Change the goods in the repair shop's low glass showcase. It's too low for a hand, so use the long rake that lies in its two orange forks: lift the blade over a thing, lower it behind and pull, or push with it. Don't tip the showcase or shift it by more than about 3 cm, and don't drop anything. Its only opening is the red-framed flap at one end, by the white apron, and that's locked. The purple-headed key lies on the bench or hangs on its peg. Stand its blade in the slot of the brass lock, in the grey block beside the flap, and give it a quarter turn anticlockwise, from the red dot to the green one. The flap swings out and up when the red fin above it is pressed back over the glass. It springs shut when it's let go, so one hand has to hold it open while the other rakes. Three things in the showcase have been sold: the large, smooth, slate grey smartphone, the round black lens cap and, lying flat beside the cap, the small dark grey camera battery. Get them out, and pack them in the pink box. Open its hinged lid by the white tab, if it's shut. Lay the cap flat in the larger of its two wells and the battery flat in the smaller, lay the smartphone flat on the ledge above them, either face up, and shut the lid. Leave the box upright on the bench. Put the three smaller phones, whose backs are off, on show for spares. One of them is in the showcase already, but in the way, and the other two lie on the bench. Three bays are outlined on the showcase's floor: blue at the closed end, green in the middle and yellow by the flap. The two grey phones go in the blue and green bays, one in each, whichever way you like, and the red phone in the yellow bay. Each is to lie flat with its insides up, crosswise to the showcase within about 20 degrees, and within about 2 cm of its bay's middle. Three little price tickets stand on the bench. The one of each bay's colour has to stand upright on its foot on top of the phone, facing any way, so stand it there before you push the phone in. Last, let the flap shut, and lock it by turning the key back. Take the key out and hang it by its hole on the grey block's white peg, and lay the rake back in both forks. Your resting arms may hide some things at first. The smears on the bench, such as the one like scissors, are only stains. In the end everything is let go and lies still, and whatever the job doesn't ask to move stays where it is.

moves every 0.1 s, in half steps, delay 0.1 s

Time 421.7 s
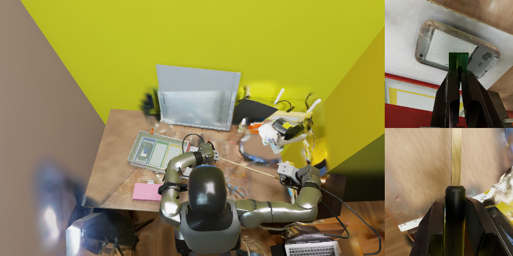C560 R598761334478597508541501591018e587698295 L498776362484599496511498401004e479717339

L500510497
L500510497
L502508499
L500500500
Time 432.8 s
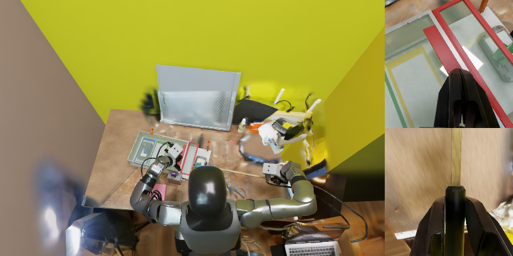C560 R586764337487599503529501596018e586694299 L479770369552570549571497429000e438736310

L498506497
L496506498
L496506498
R493504500501502502490 L498504497
R486506501504502505490 L498504497
R478512504502502506490 L498506497
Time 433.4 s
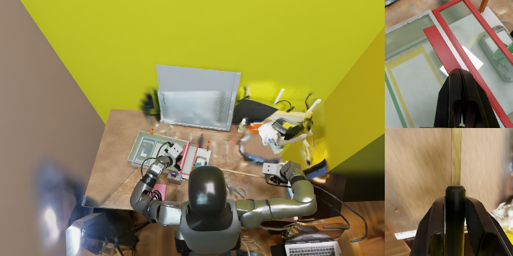C560 R586764337487599503529501596018e586694298 L479770369552570549571497429000e438736310

R474514509504500505490 L498506497
R476524501498498504490 L496504498
R480534487492500503490 L498504497
R477526502 L498506497
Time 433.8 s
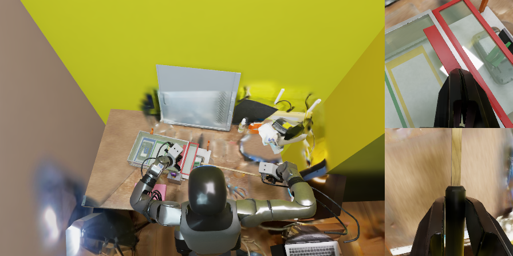C560 R581767340482598507529499596018e587699298 L479770369552570549571497429000e438736310

R477524502497498502490 L498506497
R477522502 L498506497
R478522504498498501490 L496506498
R475520506500498503490 L498506497
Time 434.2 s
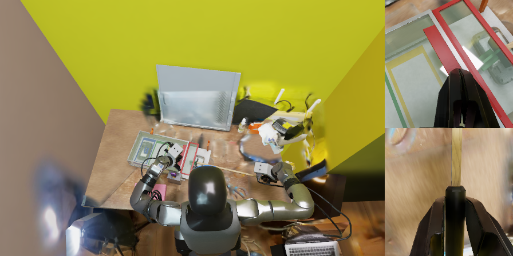C560 R576770341479597506529500596018e588705298 L479770369552570549571497429000e438736310

R473520508501498504490 L498504497
R472516509 L498504497
R468512511501496502490 L498504497
R463510510 L496504498
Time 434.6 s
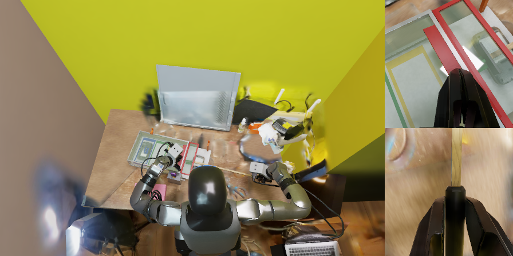C560 R570774343476597506528501596018e588711299 L479770369551570549571498429000e438736310

R458508511501498502490 L498504497
R453508511 L498506497
R452508509501500502490 L498504497
R451508505501502502490 L498504497
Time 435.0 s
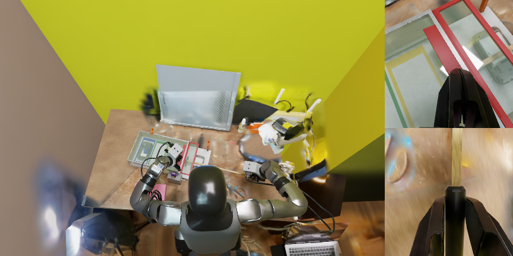C560 R563776345474596506527501596018e587715302 L479770369551570549571498429000e438736310

R452508503 L498504497
R452506506501500502490 L498504497
R452506509 L498504497
R453504511 L498504497
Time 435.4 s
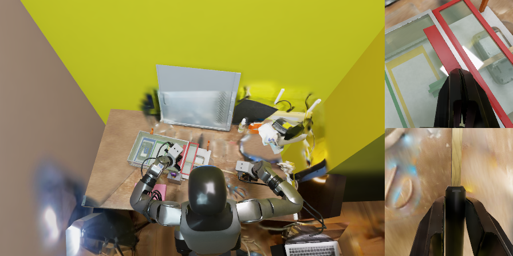C560 R555777345472596506529502596018e585720305 L479770369551570549571498429000e438736310

R451504512502500499490 L498504497
R452502513 L498504497
R452500513 L498504497
R454498515 L498504497
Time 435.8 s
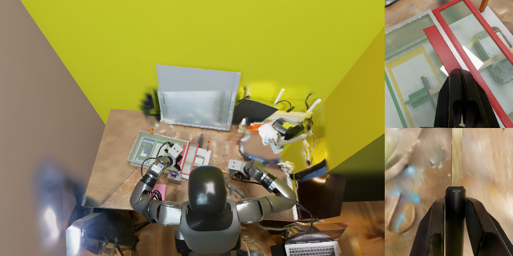C560 R546779347472596506529502596018e581725310 L479770369551570549571498429000e438736310

R454500515 L498504497
R470500510 L498504497
R477500510 L498504497
R477498512 L498506497
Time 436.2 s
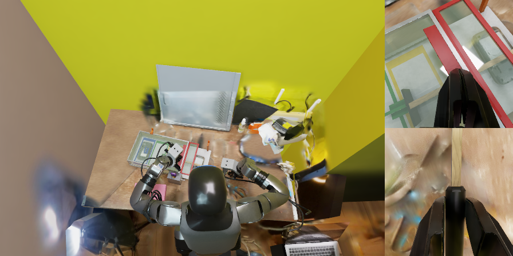C560 R539779349472596506529503596018e577728315 L479770369551570549571498429000e438736310

R477496512 L498506497
R480496510 L498504497
R483496510 L498504497
R480496510 L498504497
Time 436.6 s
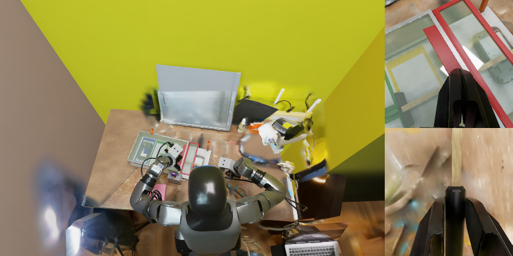C560 R535779350473596506529503596018e575729318 L479770369551570549571498429000e438736310

R486496508 L498504497
R487496510 L498504497
R486496511 L498504497
R483496510503498498490 L498504497
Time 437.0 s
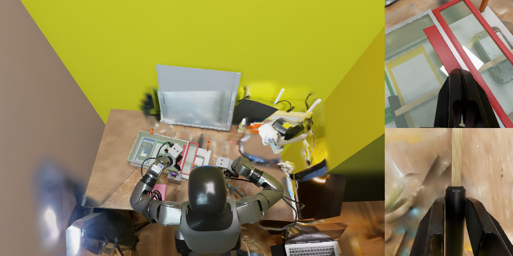C560 R533779351473596506529503596018e573730319 L479770369551570549571498429000e438736310

R484496509 L498504497
R490496507 L498506497
R495496506 L498504497
R498496507 L498504497
